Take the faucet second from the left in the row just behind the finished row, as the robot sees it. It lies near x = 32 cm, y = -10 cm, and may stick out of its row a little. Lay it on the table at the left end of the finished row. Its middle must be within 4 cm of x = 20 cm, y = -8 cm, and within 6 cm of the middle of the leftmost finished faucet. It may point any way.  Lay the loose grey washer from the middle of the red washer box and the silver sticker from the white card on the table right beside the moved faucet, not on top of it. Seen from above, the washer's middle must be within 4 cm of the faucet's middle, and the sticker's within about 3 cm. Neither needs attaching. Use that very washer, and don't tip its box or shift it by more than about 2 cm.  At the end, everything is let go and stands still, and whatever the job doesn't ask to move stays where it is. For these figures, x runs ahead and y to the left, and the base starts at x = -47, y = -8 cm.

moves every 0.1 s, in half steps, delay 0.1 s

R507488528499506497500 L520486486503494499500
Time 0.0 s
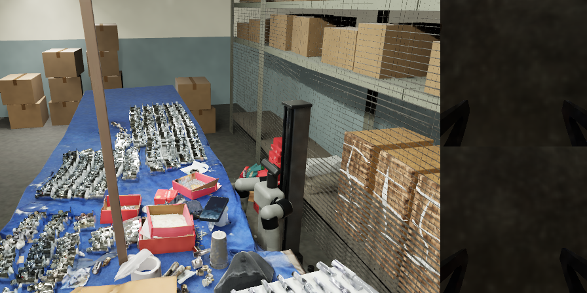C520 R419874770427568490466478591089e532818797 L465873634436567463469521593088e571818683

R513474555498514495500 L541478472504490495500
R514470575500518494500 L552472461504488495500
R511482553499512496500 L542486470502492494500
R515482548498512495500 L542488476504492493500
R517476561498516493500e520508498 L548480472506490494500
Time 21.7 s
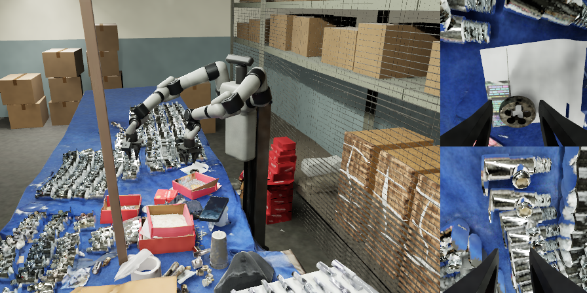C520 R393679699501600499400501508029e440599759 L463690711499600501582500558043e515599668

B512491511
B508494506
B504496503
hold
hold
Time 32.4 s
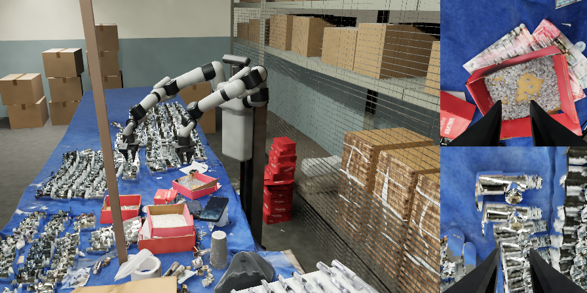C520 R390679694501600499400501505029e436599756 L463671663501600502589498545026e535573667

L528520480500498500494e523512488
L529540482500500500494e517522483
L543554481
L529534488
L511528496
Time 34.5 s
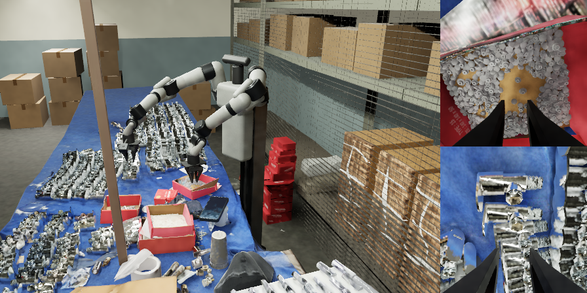C520 R390679694501600499400501505029e436599756 L471691657501600502588499547020e538583662

L510510498
L508510497
L508508497
L507508495
L507510495
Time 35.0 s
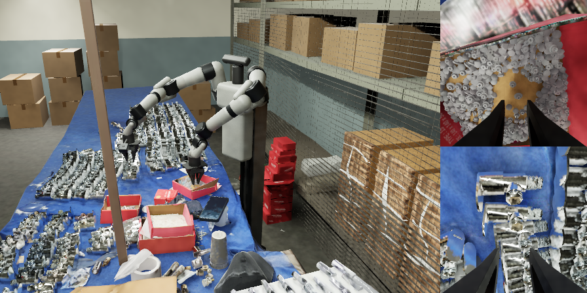C520 R390679694501600499400501505029e436599756 L473693657501600502588498548020e538584661

L507508495
L507510498
L503512497
L501510498
L502506501
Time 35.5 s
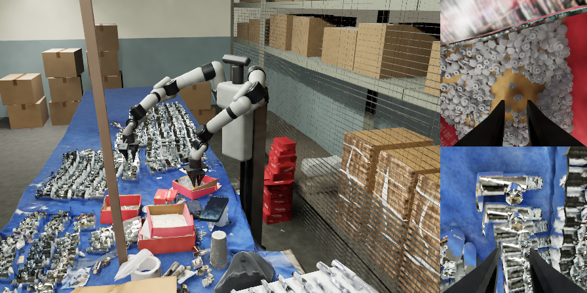C520 R390679694501600499400501505029e436599756 L474695657501600502588498548020e538586661

L501504498
L501506498
L501508498
L501508498
L501506498
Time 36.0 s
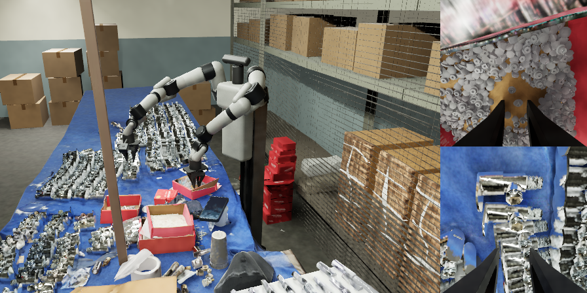C520 R390679694501600499400501505029e436599756 L474697657501600502588498548020e537587661

L500506500
L500500500
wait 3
L500502500
L500504500
L500504500500500500486
L500504500500500500486
L503504503501500498494
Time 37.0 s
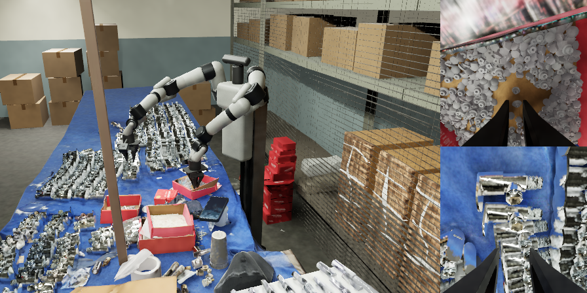C520 R390679694501600499400501505029e436599756 L473697656501600501588499548013e537587661

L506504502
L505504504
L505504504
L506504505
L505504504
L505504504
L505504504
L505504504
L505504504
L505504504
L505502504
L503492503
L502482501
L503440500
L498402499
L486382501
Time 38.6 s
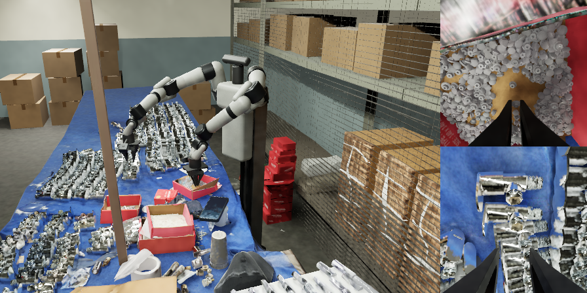C520 R390679694501600499400501505029e436599756 L474695657503600502588497547007e538585661

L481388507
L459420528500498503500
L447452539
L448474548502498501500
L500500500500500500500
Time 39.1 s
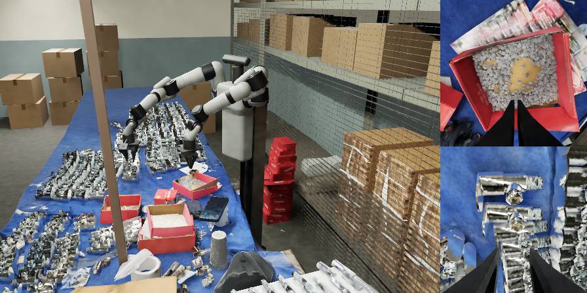C520 R390679694501600499400501505029e436599756 L466673660501600500587499549002e540574665

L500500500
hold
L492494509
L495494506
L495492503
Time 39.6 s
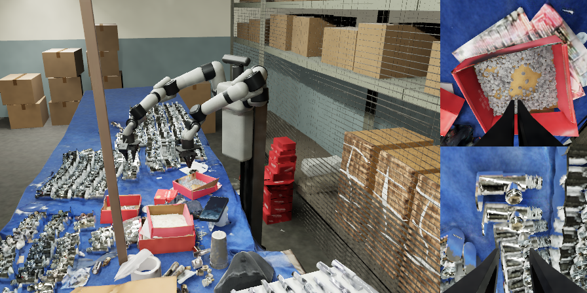C520 R390679694501600499400501505029e436599756 L466674662502600500587498548002e537574666

L495492503
L500500503502482501500
L504510501502466501500
L510518501502462501505
L510520504503462500505
L510518504501460498505
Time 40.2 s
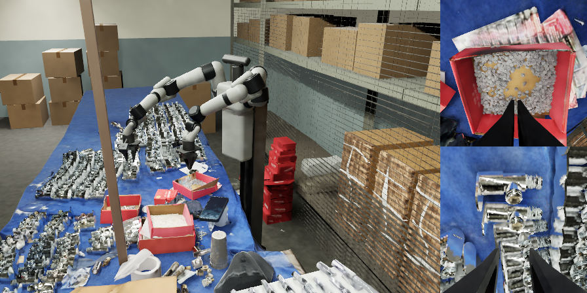C520 R390679694501600499400501505029e436599756 L466676661501600500574499567003e537577664

L510518501501460498500
L511520502503462500505
L511520499500460500505
L512520495501458498500
L515520495501458498500
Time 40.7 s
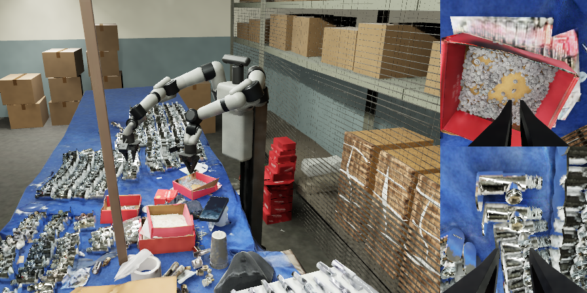C520 R390679694501600499400501505029e436599756 L468680662500600501546499589007e535585661

L517520493501458498500
L519522493501460498500
L518522492501460498505e509538489
L518520492501458498505
L515520492500458497505
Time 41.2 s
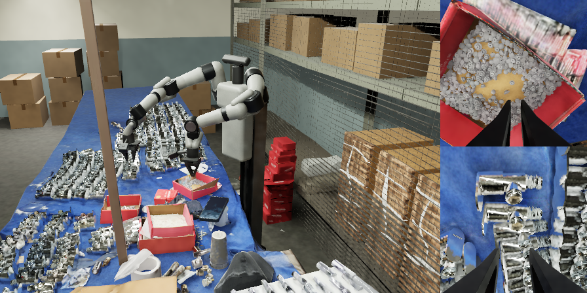C520 R390679694501600499400501505029e436599756 L470685662499600502512499599010e536594658

L514520491498458499500
L511516494500462500500e471436528
L504504493497470500500
L484488488496476505500
L492496493497478503500
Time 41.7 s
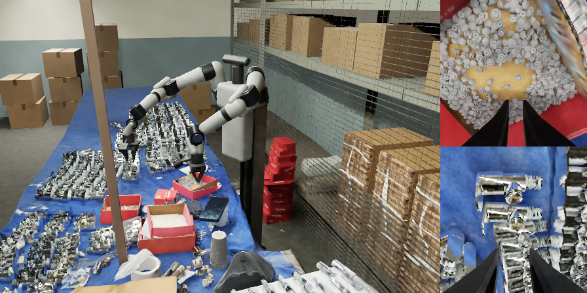C520 R390679694501600499400501505029e436599756 L474690661500600503478498598013e532588661

L507508495497474500500
L505508494497474500500e472468526
L494496495497488500500
L488490495
L496496499
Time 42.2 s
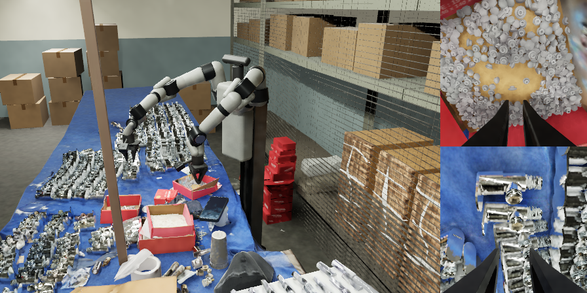C520 R390679694501600499400501505029e436599756 L476692660501600501462499592013e527583666

hold
hold
hold
L500504500502496501506
L500510497499494502506
L501508496499494502500
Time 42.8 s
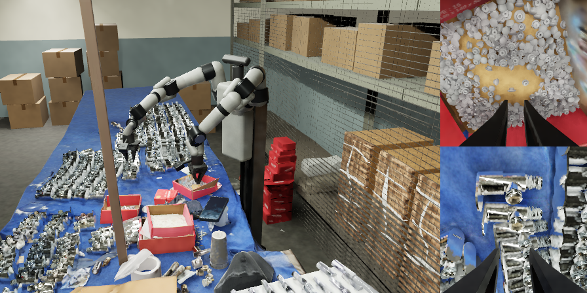C520 R390679694501600499400501505029e436599756 L475692660500600501461499592016e526583666

L501510496500494500500
L502514494498492499500e488500505
L502512494497494500500e486498507
L502504501
L494496500
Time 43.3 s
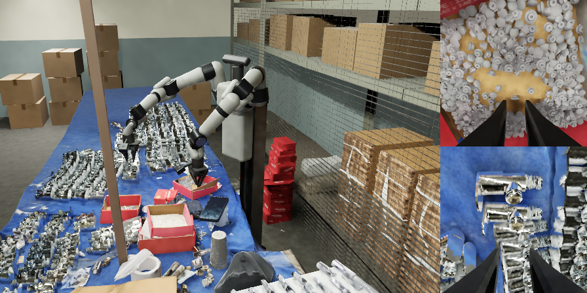C520 R390679694501600499400501505029e436599756 L476695659500600501456499590017e525584666

hold
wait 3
L503504500501500498496
L506508500
L504508498
L505508497
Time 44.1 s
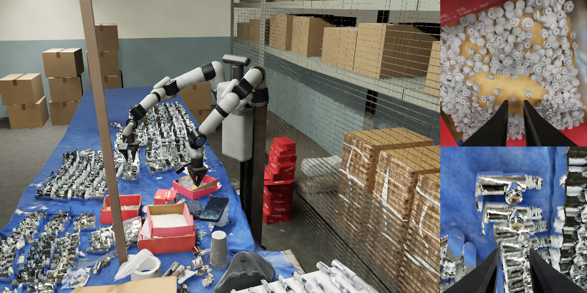C520 R390679694501600499400501505029e436599756 L474695659499600501456499590014e525583667

L504508498
L504508498
L503508497
L503506497
L503506497
